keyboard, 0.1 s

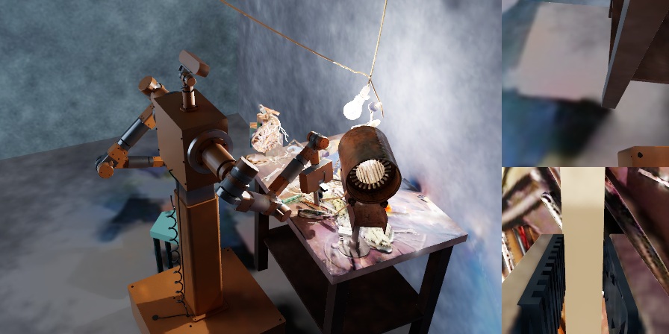R 285 1361 1740, 14 98 -15, -73 0 -68, 15. L -180 1509 2131, 66 65 37, 49 0 -87, 88. Base. Camera 1426, 0 56 83, 100 0 0

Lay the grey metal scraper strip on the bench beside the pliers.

R> a8 s17 i1 q1 j1 x15
